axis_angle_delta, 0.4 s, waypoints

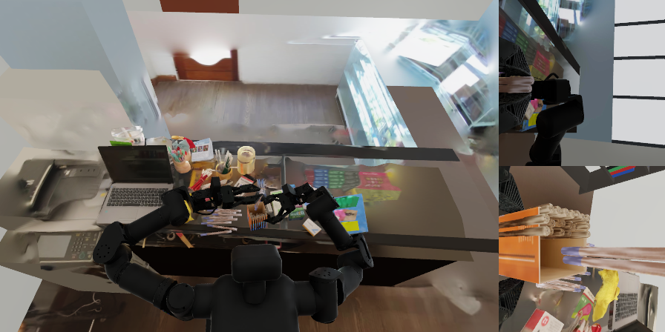R 386 -56 85, -18 83 -52, 98 20 -2, 72. L 399 -40 275, 21 -97 -13, -98 -21 2, 21. Camera -115 34 1206, 57 -3 -82, -3 -100 2

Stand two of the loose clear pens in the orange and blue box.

right position: 0.0 0.0 0.0; gripper: 6.4
left position: -0.1 -0.1 -5.1; rotation: 0.12 0.99 -0.05 0.3; gripper: 1.5
